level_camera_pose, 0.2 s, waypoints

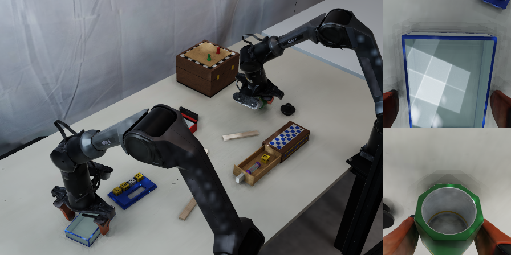R 224 831 1179, 29 87 40, -78 -2 63, 47. L -250 848 690, 1 100 0, 90 -1 -43, 88. Camera 870, 0 63 78, 100 0 0
R556708545529587540422498563047 L438712422501600500590499457088

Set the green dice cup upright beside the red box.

R554703542516588545423483561040 L440702425503600502589499454084
